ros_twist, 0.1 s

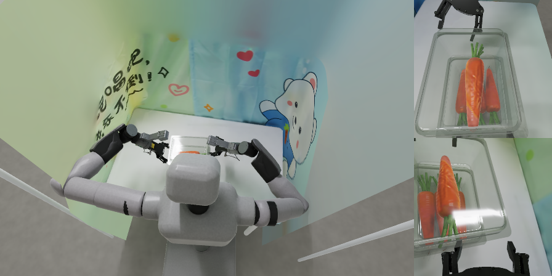R 400 -33 154, 36 62 -69, 93 -21 29, 70. L 341 199 143, 0 -63 -78, -100 -1 0, 70. Camera -194 -33 1319, 48 3 -87, 7 -100 1

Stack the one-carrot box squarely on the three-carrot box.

right_twist: {linear: {x: 0.000, y: 0.000, z: 0.000}, angular: {x: 0.00, y: 0.00, z: 0.00}}
right_gripper: {position: 0.070}
left_twist: {linear: {x: 0.004, y: 0.002, z: 0.002}, angular: {x: 0.00, y: 0.00, z: 0.00}}
left_gripper: {position: 0.070}
